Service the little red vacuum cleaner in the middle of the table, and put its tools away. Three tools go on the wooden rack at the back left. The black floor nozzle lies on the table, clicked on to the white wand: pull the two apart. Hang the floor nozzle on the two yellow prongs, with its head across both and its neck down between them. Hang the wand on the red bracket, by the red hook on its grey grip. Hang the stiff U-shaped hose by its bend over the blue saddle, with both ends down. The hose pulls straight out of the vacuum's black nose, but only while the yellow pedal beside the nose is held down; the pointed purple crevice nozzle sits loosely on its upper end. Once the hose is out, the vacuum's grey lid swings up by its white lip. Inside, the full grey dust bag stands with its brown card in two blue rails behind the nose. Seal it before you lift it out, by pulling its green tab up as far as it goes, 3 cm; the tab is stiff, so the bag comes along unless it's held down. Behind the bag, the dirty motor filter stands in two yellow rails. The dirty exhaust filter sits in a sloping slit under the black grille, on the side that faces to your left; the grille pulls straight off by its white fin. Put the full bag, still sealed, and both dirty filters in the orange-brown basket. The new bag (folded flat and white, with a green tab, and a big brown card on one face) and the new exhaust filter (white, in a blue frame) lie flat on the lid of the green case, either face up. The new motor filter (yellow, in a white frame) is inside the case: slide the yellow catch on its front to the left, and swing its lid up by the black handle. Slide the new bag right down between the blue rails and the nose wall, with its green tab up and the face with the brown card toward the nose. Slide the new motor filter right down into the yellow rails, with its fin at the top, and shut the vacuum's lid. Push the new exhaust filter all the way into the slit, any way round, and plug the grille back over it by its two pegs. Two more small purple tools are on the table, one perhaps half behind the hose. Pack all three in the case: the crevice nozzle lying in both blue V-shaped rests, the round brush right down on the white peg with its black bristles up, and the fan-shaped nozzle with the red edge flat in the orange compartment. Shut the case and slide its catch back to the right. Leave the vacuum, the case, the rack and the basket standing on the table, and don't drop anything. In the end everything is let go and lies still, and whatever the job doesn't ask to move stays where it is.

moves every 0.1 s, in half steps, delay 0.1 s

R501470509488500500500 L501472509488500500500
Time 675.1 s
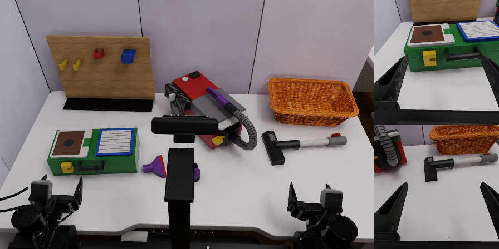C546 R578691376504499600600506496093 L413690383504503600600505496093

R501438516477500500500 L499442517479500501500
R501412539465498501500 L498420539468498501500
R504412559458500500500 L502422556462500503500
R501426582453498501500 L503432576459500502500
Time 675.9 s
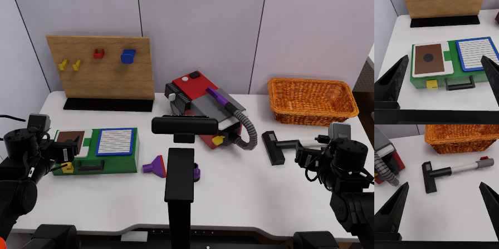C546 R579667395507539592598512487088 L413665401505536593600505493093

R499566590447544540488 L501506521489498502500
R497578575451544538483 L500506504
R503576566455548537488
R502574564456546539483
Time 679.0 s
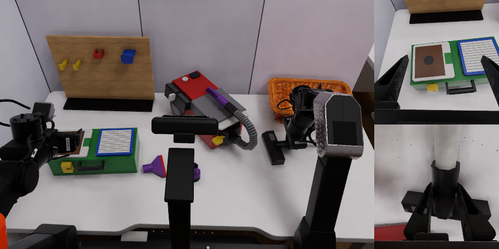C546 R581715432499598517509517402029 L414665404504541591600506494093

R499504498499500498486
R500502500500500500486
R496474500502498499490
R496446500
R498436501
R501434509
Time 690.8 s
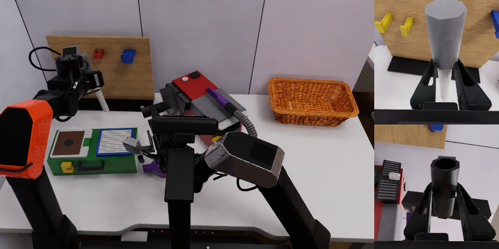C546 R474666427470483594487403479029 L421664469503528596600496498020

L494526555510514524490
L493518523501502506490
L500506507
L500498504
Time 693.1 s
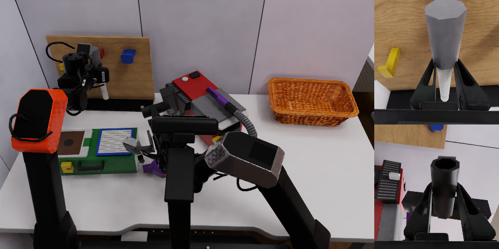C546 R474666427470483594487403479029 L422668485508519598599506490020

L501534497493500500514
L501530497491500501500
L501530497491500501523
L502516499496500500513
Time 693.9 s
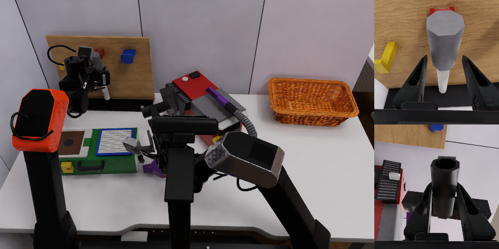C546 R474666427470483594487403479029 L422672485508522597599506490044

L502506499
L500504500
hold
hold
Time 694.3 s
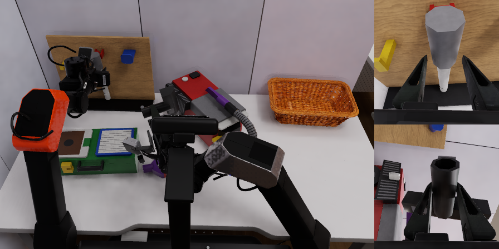C546 R474666427470483594487403479029 L422673485508523597599506490044

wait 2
R520480490514486489490 L497486469502500499500
R542460481527470479490 L494472440
R566450470534460472490 L510458414502508496500
R575442461539454469490 L529448402501518494500
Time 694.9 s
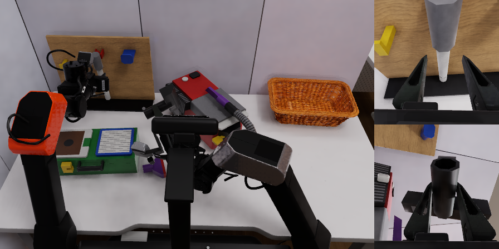C546 R477663424449476583479410461029 L422673476510525596599505488044

R578440454544452468490 L559448398496536490500
R580440455544452468490 L588446398493550488500
R577442457541454467490 L596444400490554487505
R576440455540456470490 L597450402487554487505
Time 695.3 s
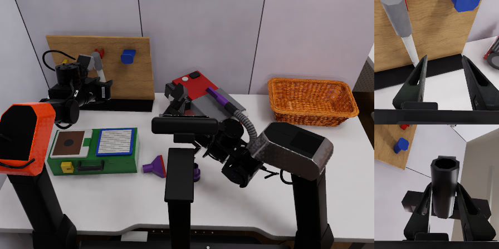C546 R490655415413477544480434427029 L440666455545533583589493454047

R563444458538460474490 L595450403489554486505
R555452463534464474490 L597456402489556486500
R532466480520480487490 L597464407487556487500
R517472494507496500490 L599470410484556489500
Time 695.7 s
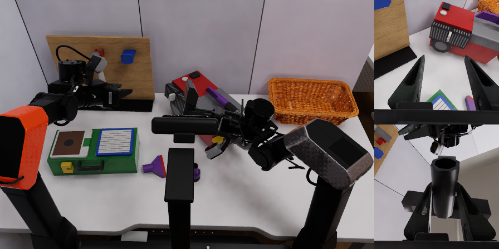C546 R499650410404484522488450414029 L457660438573534559567480429050

R502490496 L598470408483556487500
R500498496 L600466407484556486500
R500496496 L600470407483556487500
R498496497 L602472406483556487500
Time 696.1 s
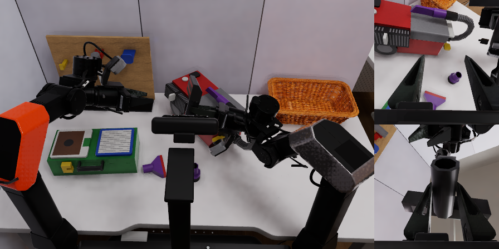C546 R499649410404484522488450414029 L476654420592531523533466412050

L585478421484548489500
L570484435486540492500
L540494466492522495500
L517500489496508498500
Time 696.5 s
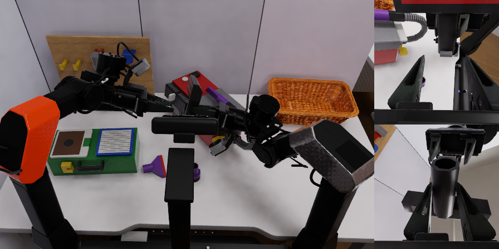C546 R499648410404484522489450414029 L489650407596527495507457410050

hold
hold
hold
L520502502501502502500
L539508502500504504500
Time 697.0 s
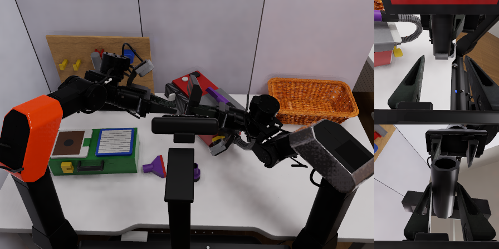C546 R499648410404484522489450414029 L490650407596526494506456410050

L549512500499506506500
L549516500497506507500
L539516499
L534516498
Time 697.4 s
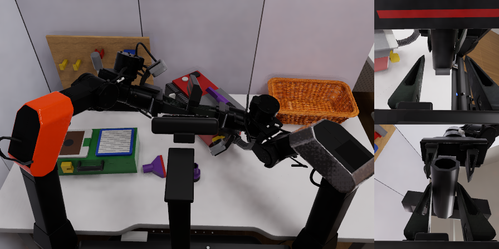C546 R499648410404484522489450414029 L498653407595529490504456410050

L520508497500500500483
L509502499500500500483
L502500499500500500471
L500500500500500500479
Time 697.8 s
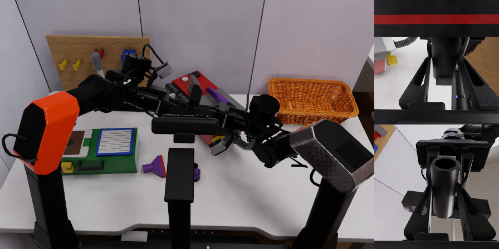C546 R499648410404484522489450414029 L501653407595529490504456410028

L500500500500500500487
L500498500500500500487
L500500500500500500487
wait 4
R500500500502500499522
R500500500500500500522
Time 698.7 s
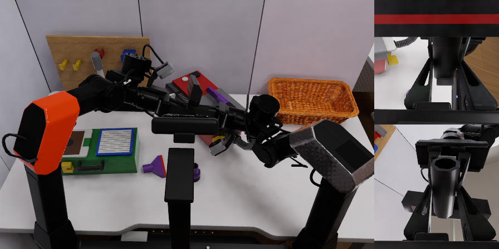C546 R499648410404483522489451414034 L501653407595529490505456410028

R500502500500500500516
R500508500 L500496500
R498510501 L500492500
R498508501 L500492500
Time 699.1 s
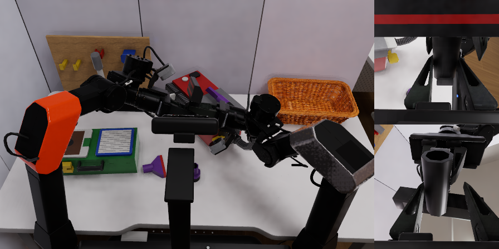C546 R499647410404482522489452413049 L501655408595530491506455411028

R500506500 L499494498
R523510495
R543514490
R557512490
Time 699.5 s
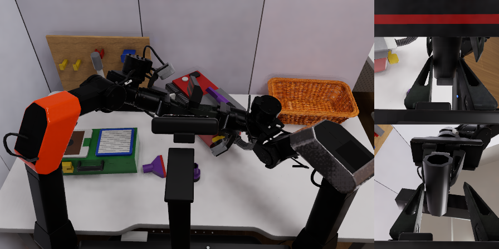C546 R502649409404483521490451413049 L501654407595530491505455411028

R560504486
R539500490
R516498495
R503498498
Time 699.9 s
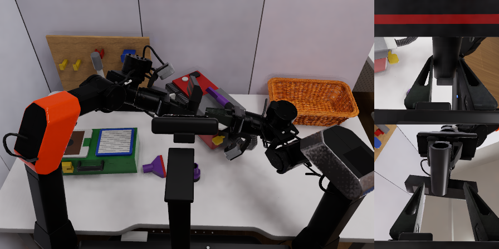C546 R509650407404483521489452413049 L501654407595530491505455411028

hold
hold
R504510510478508509500 L469502522507486500490
R504518521458514519500 L437506542512474500490
R509524525446518527500 L401512564517460501490
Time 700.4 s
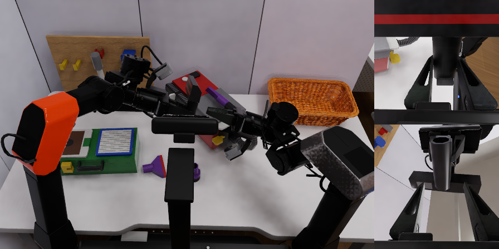C546 R511650410407479530489439422049 L496656410595530498511458410028

R511524529439522531500 L385516576520454502490
R514524527437522532500 L377520579521452503490
R515518524440522532500 L377522579521452503490
R516514525440522532500 L379524578518452503490
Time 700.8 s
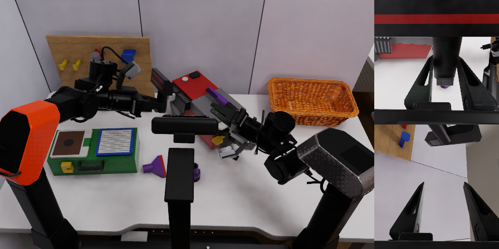C546 R515655417420477556497409459049 L475660425590530531539470413028

R515510524442522531500 L379524578518452503490
R514508527440522532500 L377530583517450504490
R513502525441522534500 L379538585515450505490
R514504527443522533500 L377540583515452505490
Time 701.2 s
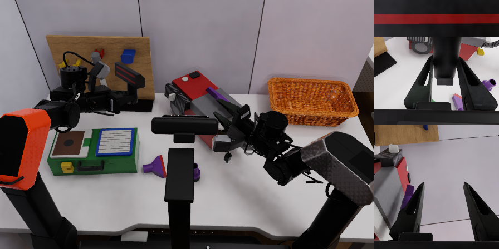C546 R519660423436492576517402504049 L452664441574525562566482427028

R514504527443522533500 L378540580514452503490
R515512531440524532500 L376538582514452503490
R517516534438524529500 L378540580514452503490
R518516536438524529500 L376542582514452503490
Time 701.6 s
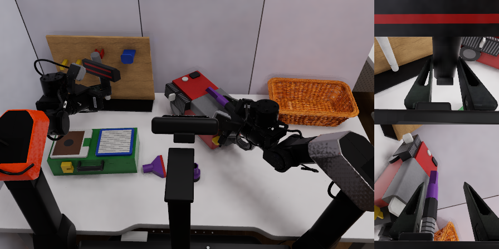C546 R523665429450518585546423544049 L427669458547515587588493454028

R519512538439526531500 L378546580514452503490
R516518537437526532500 L375546583514452503490
R516520537437526532500 L376544582513454502490
R516522537436524530500 L394542573510460501490
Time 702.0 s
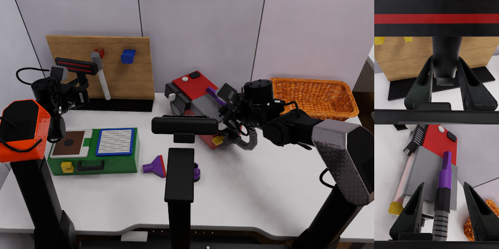C546 R526667434457541581568456558049 L406673471520506598598499480028

R515524540436524530500 L414540563508468502490
R516520537443522526500 L454532536503482501490
R513520532450518522500 L479522515500494500490
R507516522472510512500 L493508504
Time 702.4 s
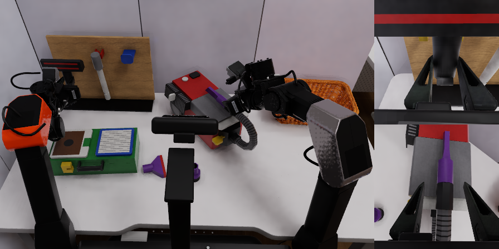C546 R530669438457562566582496557049 L396678479506502600600500494028

R501512513491504501500 L494502501
R498508504 L494502501
R497502502 L494502501
L494502501
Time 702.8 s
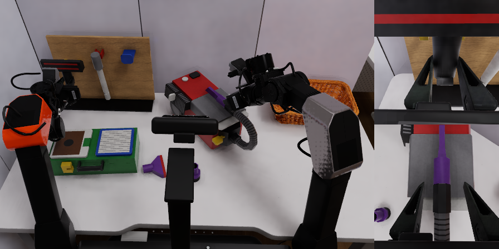C546 R530671440458565564583499556049 L396678479506502600600500494028

L496502500
hold
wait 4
L507500522
L510500543498500501490
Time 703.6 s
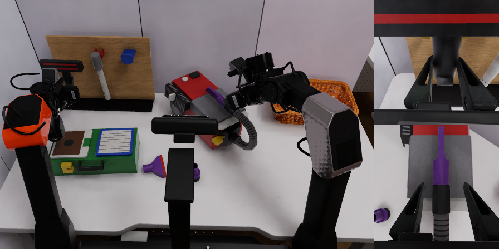C546 R530671441458565564583499555049 L395678480505501600600500495028

L512504556
L512508556
L508510554
L507514550
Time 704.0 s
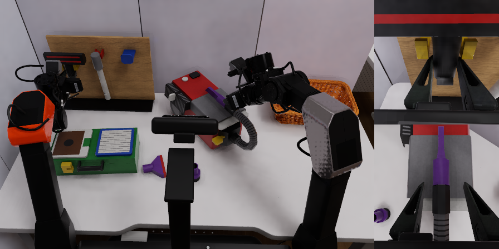C546 R530671441458565564583499555049 L396677490505501600600500495028

L507526531
L506538513496500500490
L505540504
L506534501
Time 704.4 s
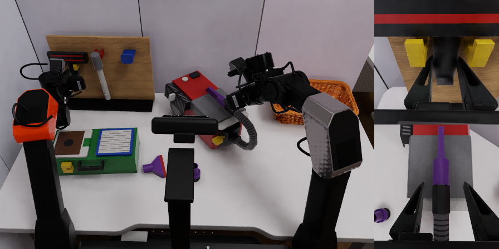C546 R530671441458565564583499555049 L396682494505503600600500495028

L503518501498500501514
L498508501
L500508500498500501514
L500510500498500501505
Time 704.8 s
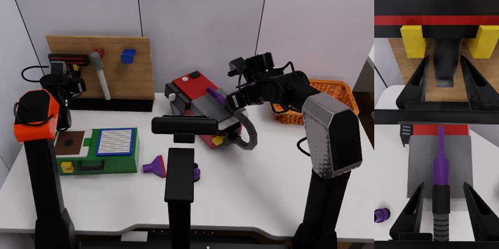C546 R530671441458565564583499555049 L396682494505501600600501495042

L502512499
L502512499
L503512501
L503514501
L502510499
L502508499
L502506499
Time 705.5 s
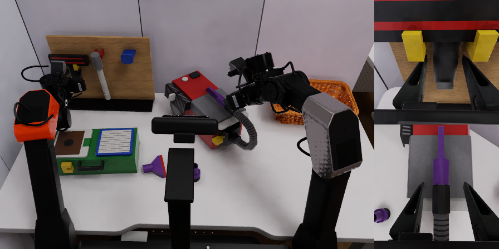C546 R530671441458565564583499555049 L396682494505500600600501495044

L500504500
hold
hold
hold
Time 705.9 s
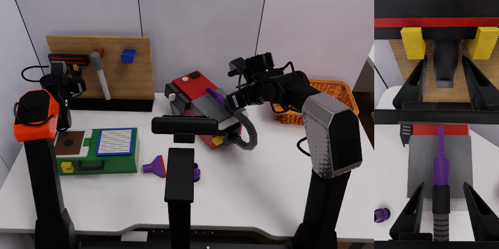C546 R530671441458565564583499555049 L396682494505501600600501495044

R487516510 L497494469
R475530520 L493486436
R469540526 L493486420
R472546527 L493480420
R478538525497498499500 L497490450
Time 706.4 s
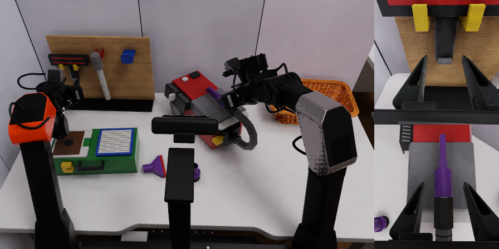C546 R526675446458563565584499555049 L396684481504503600600501495044

R480530522 L497490480
R490516514498500501481 L498488497
R497510507498500501481 L499490498
R499502503500500500471 L499492498
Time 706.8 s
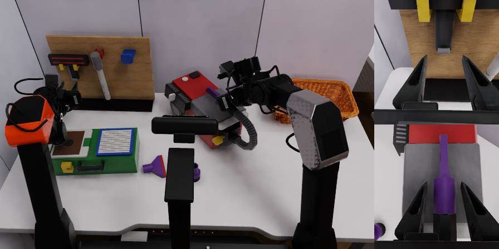C546 R524679448458565564584500555032 L396684479504503600600501496044

R500500500500500500481 L497490499
R500498500501500502488 L498492501
R498496501501500502488 L500496500
R498498501502500499488
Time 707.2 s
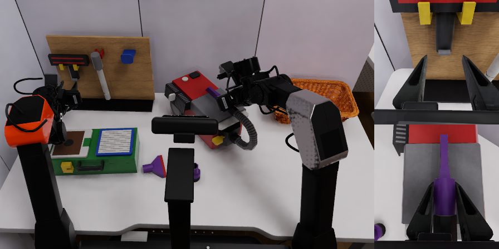C546 R524679448459565564584500554026 L395683479504502600600501496044

R487500513500498500490
R477498524
R470494535
R468492539
R480472529
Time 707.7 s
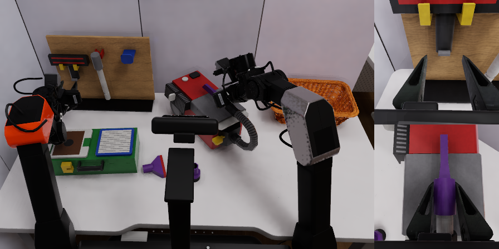C546 R520678454458565563584500555026 L395683479504502600600501496044

R490450518
R496462509
R495486508
R497502502
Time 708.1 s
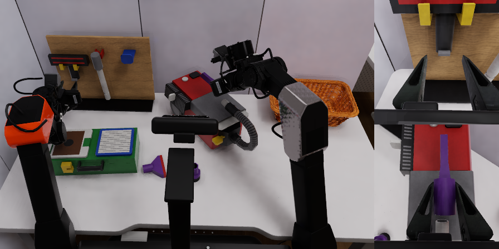C546 R519670456457563565583500555026 L395683479504502600600501496044

R498508501
hold
hold
hold
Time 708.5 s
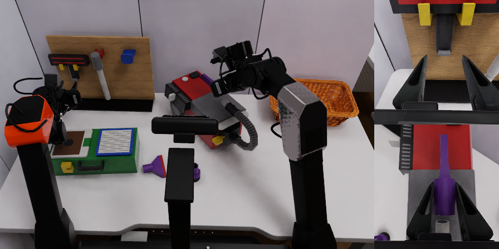C546 R519671456458564564583500555026 L395683479504502600600501496044

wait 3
R480482475506506506490 L510490468493500500500
R460464452510510513490 L524480436486502500500
R437456410511512521490 L533458397479502501500
R436448394513518529490 L536440376479502504500
R431488392510518527490 L536424365482500504500
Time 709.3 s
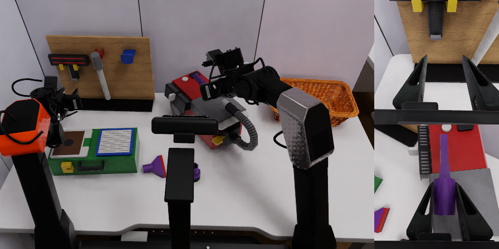C546 R508667444459555573589509544026 L400682463506519598600500494044

R428522406505520523490 L535416363485500502500
R434582447495520503490 L535420363483502503500
R437628482487516487490 L535426363483500503500
R446650512484514477490 L534426366485500502500
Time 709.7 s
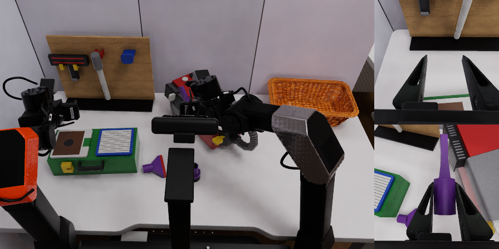C546 R495674433465550579594516531026 L406672438505537593600500495044

R452658521483512473490 L537430366484502501500
R460656515485510472490 L534432366482502502500
R467652511489508474490 L536436365482502502500
R482632504491504482490 L531446384484502501500
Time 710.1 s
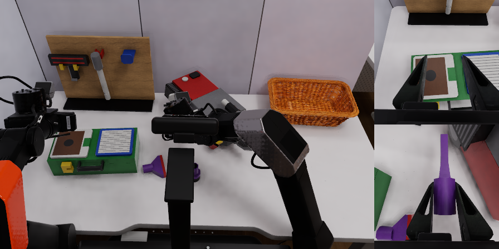C546 R488701436481561577597503523026 L412662412503552585600500496044

R493610500493502488490 L526458401486504500500
R505576497496502493490 L516476446493504500500
R507550500 L510490482
R504524500499500498514 L503500498
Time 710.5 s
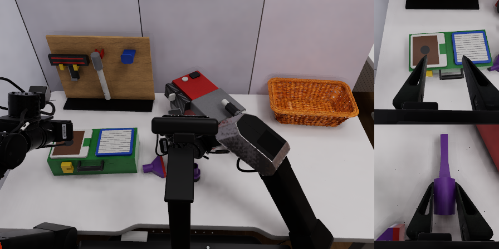C546 R487715436483563576598499522026 L415656400505556583600499495044

R502510499499500498505
R502504499500500500518
R502504499500500500512
R503504501499502498509
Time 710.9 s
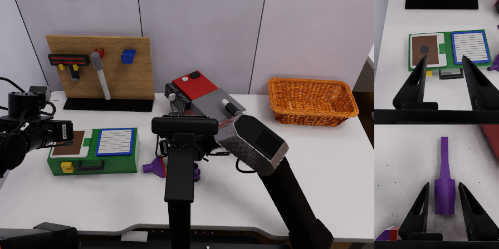C546 R486716437483563576598500522045 L416656400505556582600499495044

R503504498
R503504498
hold
hold
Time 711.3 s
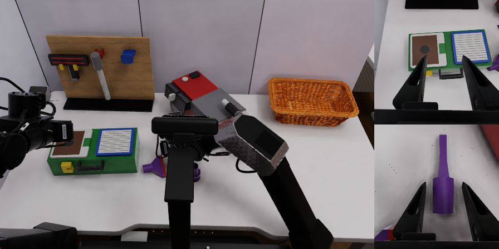C546 R487716436484564575598499521045 L416656400505557582600499495044

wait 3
R503470479501498502500 L531514509498508501495
R508440460 L563530518497516502495
R522414444505496504500 L606544523495534503489
R539406441506496506500 L624548524497538502491
R578412440506492506500 L631550525497540502486
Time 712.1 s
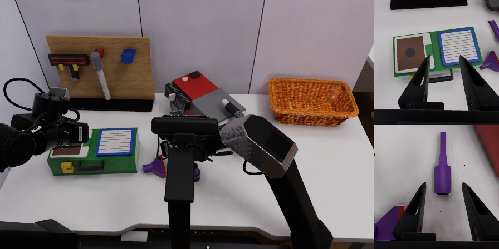C546 R490707427483563575597498523045 L431662404515557581598500481032

R604414440509488506500 L630552523498538504490
R621414437509488506500 L626552525498536504486
R624410437511490510500 L626554525498536504490
R620410435511488510500 L625554526497534502489
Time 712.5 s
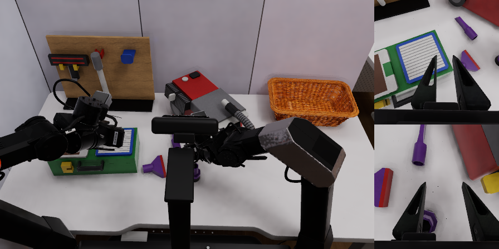C546 R510695415476561575595498532045 L455670409534557575591500459015

R620412432511488510500 L624556524498534504493
R621412434511488510500 L625554526498534504490
R620414432512488511500 L626554528498532504495
R620432447512488511500 L626556528498532504500
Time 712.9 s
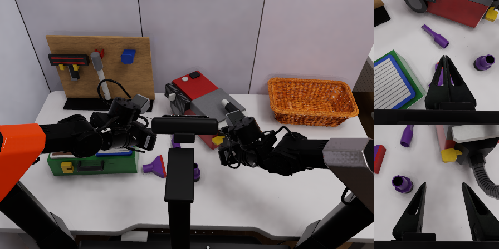C546 R531682402466558574591499542045 L478679414550557565579501439000

R620452458514486510500 L626556528497534502500
R592514509512490509500 L623558527497534502500
R559568550511492507500 L624560529499532503500
R535600563503494501500 L605548524499526503500
